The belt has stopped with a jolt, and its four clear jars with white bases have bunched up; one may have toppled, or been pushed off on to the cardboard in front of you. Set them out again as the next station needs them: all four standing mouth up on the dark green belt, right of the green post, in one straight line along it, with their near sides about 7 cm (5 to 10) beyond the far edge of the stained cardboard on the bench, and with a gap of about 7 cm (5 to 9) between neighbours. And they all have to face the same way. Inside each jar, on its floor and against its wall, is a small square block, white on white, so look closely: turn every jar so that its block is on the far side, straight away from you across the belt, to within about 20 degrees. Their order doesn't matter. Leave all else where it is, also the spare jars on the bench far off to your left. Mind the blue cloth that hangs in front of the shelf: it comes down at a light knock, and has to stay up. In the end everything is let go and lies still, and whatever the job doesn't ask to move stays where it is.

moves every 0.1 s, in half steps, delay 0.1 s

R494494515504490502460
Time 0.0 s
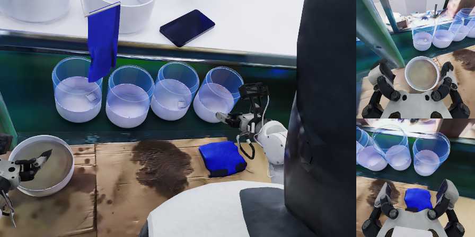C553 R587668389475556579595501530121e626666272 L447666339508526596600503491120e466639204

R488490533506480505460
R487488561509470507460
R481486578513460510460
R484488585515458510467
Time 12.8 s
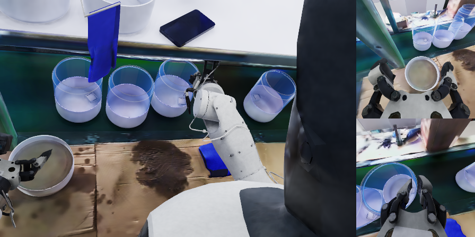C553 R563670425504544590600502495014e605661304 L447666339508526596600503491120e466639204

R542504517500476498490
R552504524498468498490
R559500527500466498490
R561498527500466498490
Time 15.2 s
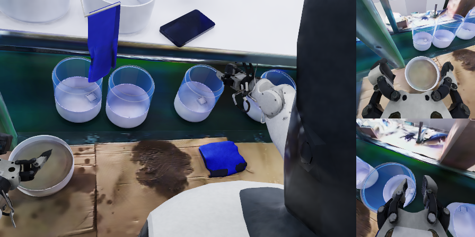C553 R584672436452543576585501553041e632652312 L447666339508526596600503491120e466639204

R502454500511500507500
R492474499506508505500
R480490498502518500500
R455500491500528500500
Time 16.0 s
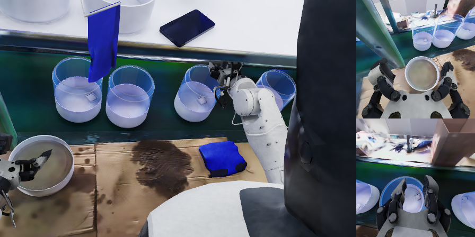C553 R575665436479536591598501522044e619658307 L447666339508526596600503491120e466639204

R429496490500536502500
R429498490500536500500
R430496492500538500500
R440498493500530500500
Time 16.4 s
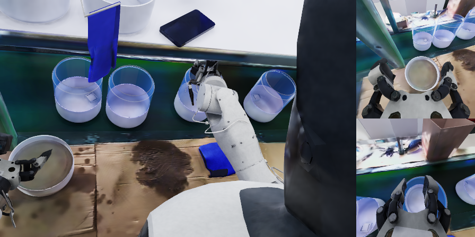C553 R563665434506536593600501493044e601658309 L447666339508526596600503491120e466639204

R452498497500522500500e421476507
R478498500500512500500e454486499
R490500501
R506498503
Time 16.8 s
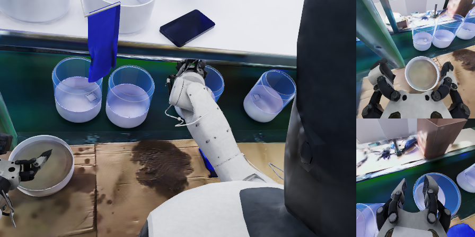C553 R555665434518536591598502480044e588654310 L447666339508526596600503491120e466639204

hold
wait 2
R502514500492500503500
R502530500481500504500
R500538500477498503500
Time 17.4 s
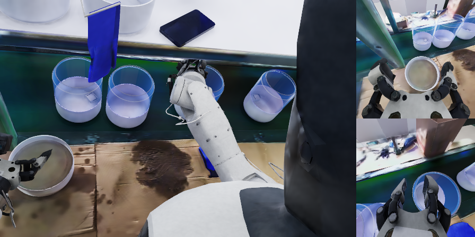C553 R556667434518540590598502479044e588654311 L447666339508526596600503491120e466639204

R498540502475498505500
R500532502486500502500
R500522502e486498496
R496514500500500500460e487502490
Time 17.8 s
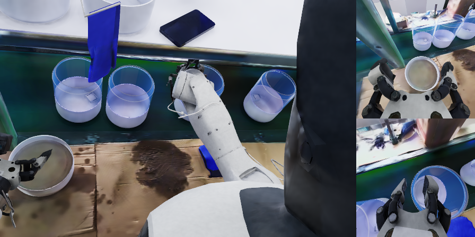C553 R556674434517551584598501479044e588652313 L447666339508526596600503491120e466639204

R496510498498500502460
R498504498500498500468
R498502498500498500488
R500502498500500500488
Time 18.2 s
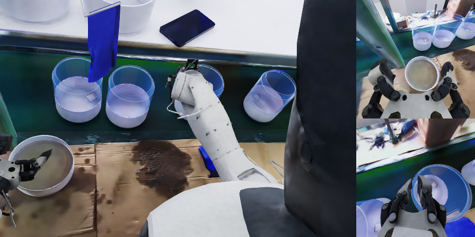C553 R556675434517551584598502479013e586652312 L447666339508526596600503491120e466639204

R500502500500500500488
R500494500
R500486500
R500480500
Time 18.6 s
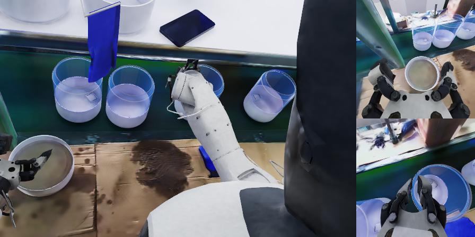C553 R556675433517552584598502479013e586652312 L447666339508526596600503491120e466639204

R500472502
R500476504
R500482504
R502490502
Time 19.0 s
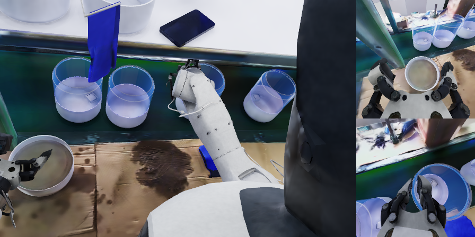C553 R555673433517552583598502480012e586652313 L447666339508526596600503491120e466639204

R502490502
R500492502
R500492502
R500494502
R500494502
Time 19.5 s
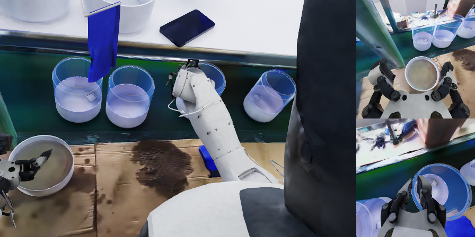C553 R556672433517552584598502480012e587652313 L447666339508526596600503491120e466639204

R500496502
hold
hold
hold
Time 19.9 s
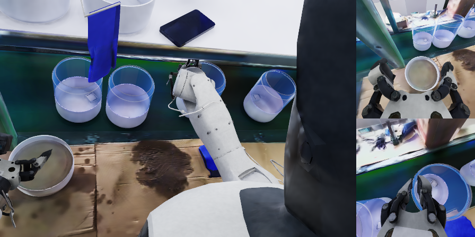C553 R556671433517552584598502480012e587652313 L447666339508526596600503491120e466639204

hold
R504500496500490500490
R509500491500480502490
R524504481498466504490
R533506472497452506490
R548504471499450506490
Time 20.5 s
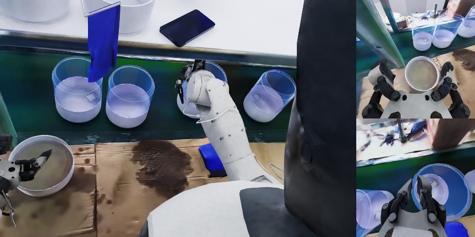C553 R556671431498552585600504500011e595656310 L447666339508526596600503491120e466639204

R552504470499450506490
R554504470500450504490
R559504473500450502490
R563504475498450500490
